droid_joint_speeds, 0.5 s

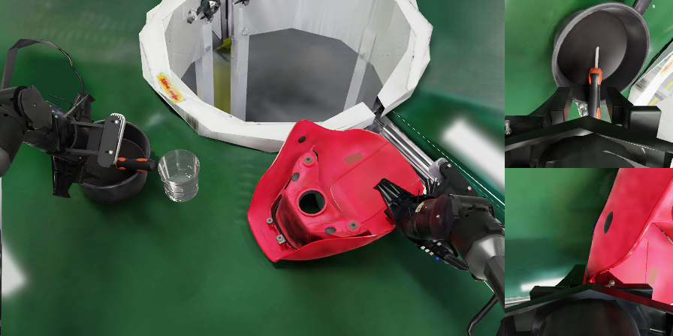R joints 8 112 -76 8 34 41, 456 -215 84, 42 14 -90, 54 76 37, 7. L joints 6 115 -95 -16 59 107, 472 296 137, 36 -21 -91, 93 -4 37, 39. Camera -10 0 863, 57 4 -82, 13 -99 4

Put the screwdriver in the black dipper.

[0.00, 0.00, 0.00, 0.00, 0.00, 0.00, 1.00, 0.00, 0.14, -0.10, -0.09, 0.03, 0.13, 0.53]
